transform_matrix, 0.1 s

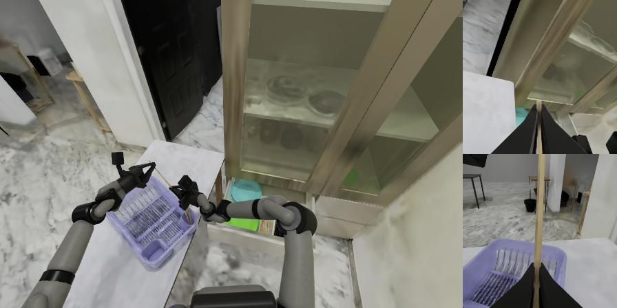R 413 224 261, 47 88 -8, 88 -47 -1, 3. L 442 276 378, 81 -57 -15, -45 -75 48, 3. Camera -59 7 986, 67 -3 -74, -4 -100 0
right matrix: 0.047 0.880 0.472 0.413 0.070 -0.475 0.877 0.224 0.996 -0.008 -0.084 0.261; gripper: 0.003
left matrix: 0.385 -0.448 0.807 0.442 0.323 -0.753 -0.573 0.276 0.864 0.482 -0.145 0.378; gripper: 0.003

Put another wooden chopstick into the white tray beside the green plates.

right matrix: 0.043 0.882 0.469 0.413 0.070 -0.471 0.879 0.221 0.997 -0.005 -0.082 0.265; gripper: 0.000
left matrix: 0.380 -0.450 0.808 0.442 0.323 -0.754 -0.572 0.273 0.867 0.479 -0.141 0.383; gripper: 0.000
